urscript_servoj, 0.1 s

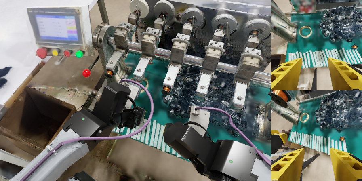R joints 68 92 73 -37 29 64, 222 35 174, 63 28 -72, 4 -94 -33, 57. L joints -24 60 48 -37 -6 -6, 278 204 169, 64 -17 -75, -27 -96 0, 58. Camera -1 81 754, 50 18 -85, 19 -98 -9
servoj([1.1938, 1.6009, 1.2731, -0.6451, 0.5051, 1.1207]) # right
rq_move(99) # right
servoj([-0.4271, 1.0515, 0.8401, -0.6447, -0.1092, -0.1133]) # left
rq_move(97) # left

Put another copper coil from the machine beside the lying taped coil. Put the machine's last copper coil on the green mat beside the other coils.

servoj([1.2061, 1.8271, 1.6589, -0.8090, 0.5956, 1.3493]) # right
rq_move(97) # right
servoj([-0.0901, 1.0402, 0.9796, -0.8457, 0.1055, 0.1362]) # left
rq_move(96) # left
